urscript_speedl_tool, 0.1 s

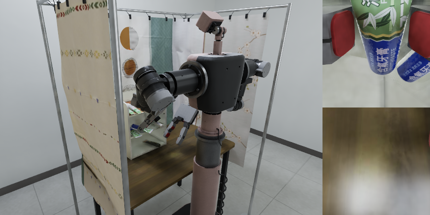R 71 681 1225, -50 76 -42, -64 0 77, 106. L -134 621 1275, -57 77 30, -47 0 -88, 37. Camera 805, 0 34 94, 100 0 0

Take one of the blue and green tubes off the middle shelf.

speedl(in_tool([0.000, 0.000, 0.000, 0.00, 0.00, 0.00]), a=5) # right
rq_move(0) # right
speedl(in_tool([-0.016, 0.007, -0.035, 0.00, 0.00, 0.00]), a=5) # left
rq_move(166) # left
